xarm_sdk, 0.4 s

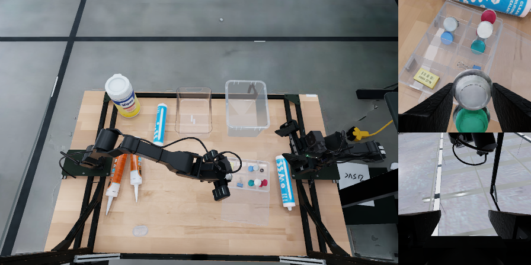R -13 -258 326, -5 85 53, -99 -13 10, 80. L -79 -99 123, 7 -68 -73, -96 -23 12, 34. Camera -289 9 1040, 40 0 -92, 1 -100 0
right.set_servo_cartesian([-12.8, -257.7, 326.1, 11.1, 57.4, 106.6])
right.set_gripper_position(850)
left.set_servo_cartesian([-78.9, -99.5, 123.4, 170.3, -42.4, -69.9])
left.set_gripper_position(363)

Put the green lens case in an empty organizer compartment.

right.set_servo_cartesian([-12.9, -257.8, 326.2, 11.1, 57.3, 106.6])
left.set_servo_cartesian([-56.5, -132.2, 127.3, 171.8, -50.6, -77.9])
left.set_gripper_position(0)
